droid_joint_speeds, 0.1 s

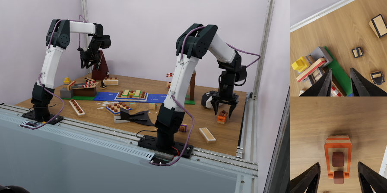R joints -28 110 77 -58 0 -23, 301 -469 37, -2 1 -100, -10 -99 0, 54. L joints -8 118 110 -87 -32 -78, 385 339 150, 0 53 -85, 93 -32 -20, 27. Camera -722 -550 503, 85 38 -37, 41 -91 0

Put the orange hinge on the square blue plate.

[0.01, 0.03, -0.08, 0.12, 0.00, 0.01, 0.40, 0.00, 0.00, 0.00, 0.00, -0.01, 0.00, 0.69]
